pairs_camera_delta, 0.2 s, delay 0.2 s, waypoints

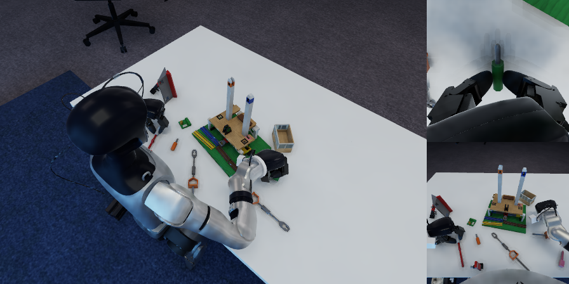R 196 112 874, 34 68 65, 49 -72 50, 12, tips -12 75 127, -12 95 124, -49 43 59. L -210 -42 998, 13 81 57, 94 8 -34, 13, tips 5 72 124, 7 91 130, 46 40 57. Camera 794, 0 -58 -81

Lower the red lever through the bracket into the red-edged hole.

R: position x=-1 y=+2 z=+0 rotation rx=-0.6 ry=+0.2 rz=-0.9 grip=-12 index index_x=+0 index_y=+0 index_z=+0 | L: position x=+0 y=+0 z=+0 rotation rx=+0.1 ry=+0.0 rz=+0.0 grip=-13 index index_x=+0 index_y=+0 index_z=+0
